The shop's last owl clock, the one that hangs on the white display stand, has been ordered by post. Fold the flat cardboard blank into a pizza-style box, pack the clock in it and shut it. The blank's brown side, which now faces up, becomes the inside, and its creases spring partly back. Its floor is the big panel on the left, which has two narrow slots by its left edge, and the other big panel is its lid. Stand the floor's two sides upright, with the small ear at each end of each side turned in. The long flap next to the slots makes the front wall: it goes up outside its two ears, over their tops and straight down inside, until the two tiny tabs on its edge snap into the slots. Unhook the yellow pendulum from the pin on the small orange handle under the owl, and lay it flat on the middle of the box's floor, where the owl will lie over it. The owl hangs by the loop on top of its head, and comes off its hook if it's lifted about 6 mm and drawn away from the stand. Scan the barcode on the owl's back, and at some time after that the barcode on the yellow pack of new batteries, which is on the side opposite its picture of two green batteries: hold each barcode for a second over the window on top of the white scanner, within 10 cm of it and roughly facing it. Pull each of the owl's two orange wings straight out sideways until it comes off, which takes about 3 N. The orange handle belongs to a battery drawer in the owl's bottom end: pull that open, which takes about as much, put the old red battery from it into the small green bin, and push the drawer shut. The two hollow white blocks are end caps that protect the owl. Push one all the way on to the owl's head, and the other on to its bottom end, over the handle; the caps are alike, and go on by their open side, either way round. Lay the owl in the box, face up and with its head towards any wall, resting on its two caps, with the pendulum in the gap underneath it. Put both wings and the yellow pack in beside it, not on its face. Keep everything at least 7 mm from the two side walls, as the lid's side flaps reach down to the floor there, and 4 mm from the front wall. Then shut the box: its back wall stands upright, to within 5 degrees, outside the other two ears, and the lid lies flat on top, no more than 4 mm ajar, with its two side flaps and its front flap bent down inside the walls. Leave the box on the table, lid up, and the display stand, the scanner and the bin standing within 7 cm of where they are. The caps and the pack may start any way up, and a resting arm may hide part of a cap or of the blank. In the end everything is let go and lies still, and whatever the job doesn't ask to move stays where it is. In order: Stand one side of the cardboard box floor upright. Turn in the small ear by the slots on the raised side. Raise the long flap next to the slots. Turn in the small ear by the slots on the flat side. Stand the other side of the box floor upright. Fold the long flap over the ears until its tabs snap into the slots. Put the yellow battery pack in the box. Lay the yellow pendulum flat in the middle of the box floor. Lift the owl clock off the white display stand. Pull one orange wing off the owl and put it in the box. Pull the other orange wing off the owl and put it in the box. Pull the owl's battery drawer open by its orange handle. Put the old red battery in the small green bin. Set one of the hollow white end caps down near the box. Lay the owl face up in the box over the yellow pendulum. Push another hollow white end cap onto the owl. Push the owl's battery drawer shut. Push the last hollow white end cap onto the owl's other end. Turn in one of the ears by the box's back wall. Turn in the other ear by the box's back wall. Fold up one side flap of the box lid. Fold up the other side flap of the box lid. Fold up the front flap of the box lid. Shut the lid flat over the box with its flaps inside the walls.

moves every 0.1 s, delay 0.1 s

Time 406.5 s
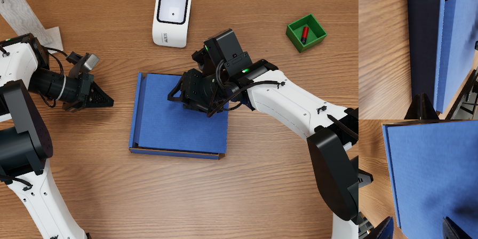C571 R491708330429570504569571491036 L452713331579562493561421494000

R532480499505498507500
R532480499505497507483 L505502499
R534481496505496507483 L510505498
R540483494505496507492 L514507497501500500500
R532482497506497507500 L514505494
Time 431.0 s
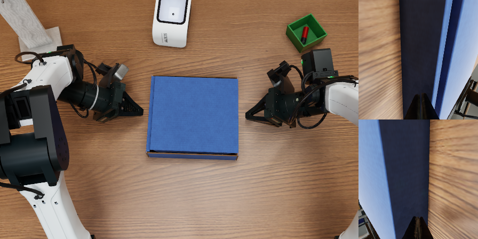C571 R530719326422562504562578496000 L469716327579561492561421502000

R499497500 L518470506508501500500
R499497500 L524476504506501500500
R499497500 L525482501504501500500
R500498500 L523486498
R500498500 L520489496
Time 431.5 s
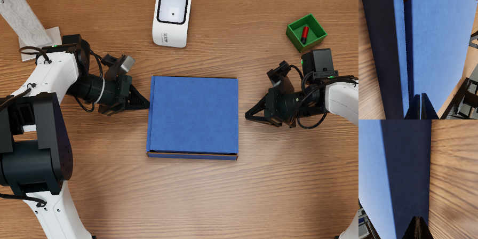C571 R529719326422562504562578496000 L474711329578562495562421498000

R500498500 L519490495
R500498500 L518489495
L514488495
L512491496
L511493496503501499500
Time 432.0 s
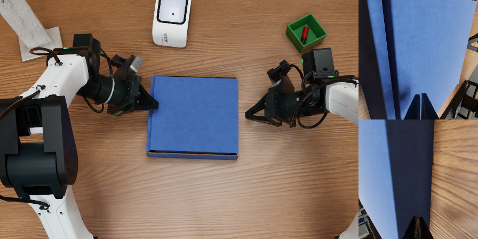C571 R529718326422562504562579497000 L479711329578562495562422499000

L511496496503501499500
L510496495503501499500
L509494495
L508492495
L507491496
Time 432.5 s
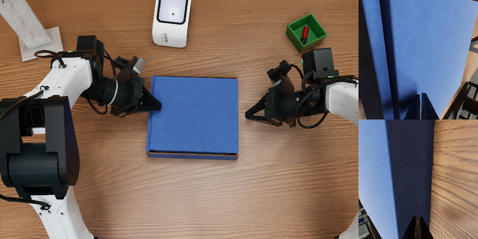C571 R529718326422562504562579497000 L480713328578562496562422499000

L507491496503501499500
L506491496503502499500
L505491497
L503493499
L501496499
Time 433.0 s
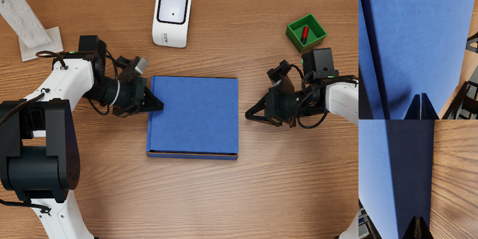C571 R529718326422562504562579497000 L481711328579562496562421497000

hold
hold
hold
L500506500
L500510500
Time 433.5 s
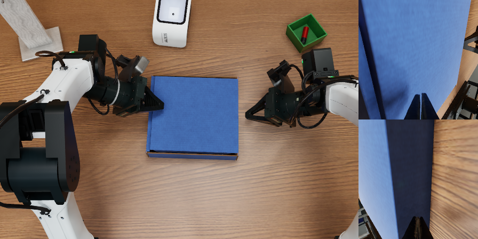C571 R529718326422562504562579497000 L481710328579561496561421496000

L500511500
L498512500
L497514500
L496515500
L495516500
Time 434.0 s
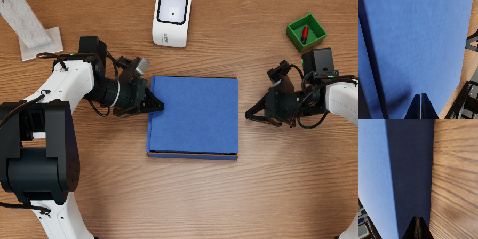C571 R529718326422562504562579497000 L481711328579562497561421494000

L494519500497499500500
L494520500497499500500
L494519499496499500500
L494517499496499500500
L494515500496499500500
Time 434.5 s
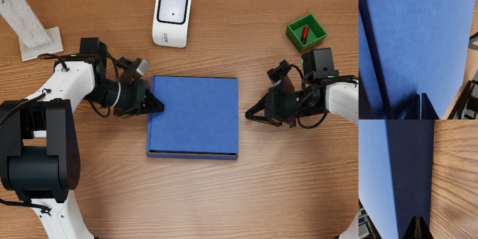C571 R529718326422562504562579497000 L481713328579561497561421493000

L494515500496498500500
L494514500496498500500
L495514500496498500500
L496511500497499500500
L497507500
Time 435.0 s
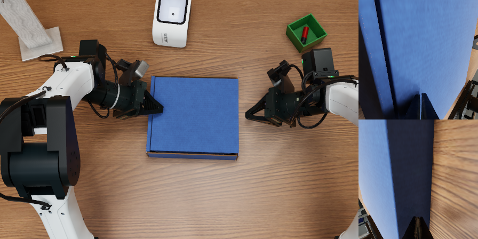C571 R529718326422562504562579497000 L481715328580560496560420495000

L497507500
L497507500499500503500
L497507500499500504500
L498506500499500504500
L498506500499500503500
R505491500500500500514 L496495504501500503500
R509481499501500500509 L494483507502500504500
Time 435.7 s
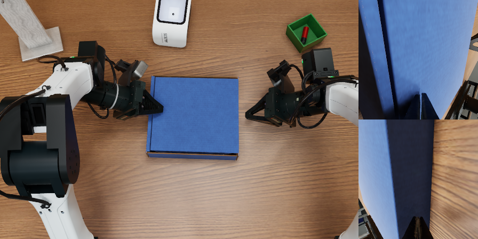C571 R530718325422562503562578496004 L481715328581559496558419496000

R513473503503501500512 L492476507502500504514
R515468509506500500506 L491470508504500502506
R515468510505500500513 L484462507505500500512
R515469510506499500509 L475457507506500499509
R515469510506499500512 L469452509509500499522
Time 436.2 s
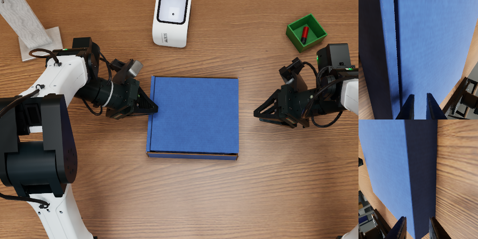C571 R536708323422563502562578492024 L475710326578562491562422504016

R515469510506499501509 L468451510511501499515
R514470510507499501511 L472454510511502499516
R513472509507499500507 L476457510512503499510
R508480509506499500500 L486469509512502499505
R504487510506499500500 L494479508510502499500
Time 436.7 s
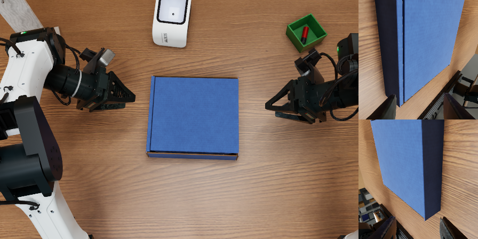C571 R541698323422562503562578494039 L463698327578562493562422502039

R502493509504499500500 L500484505507501499500
R502494507503500500500 L502483505506501499500
R502495508503500500500 L502484505506500499500
R502496508 L502484505505500499500
R501496507 L502485504505500499500
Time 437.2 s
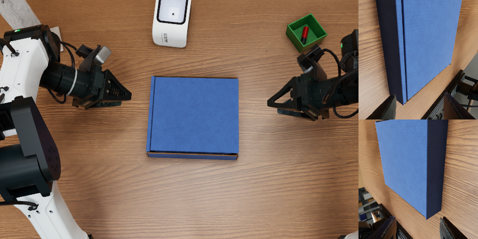C571 R541697324422562504562578497039 L462698328578562493562422499039

R501499504 L502486504504500499500
R500501501 L502489502504499499500
L502491502503499499500
L502495501
hold
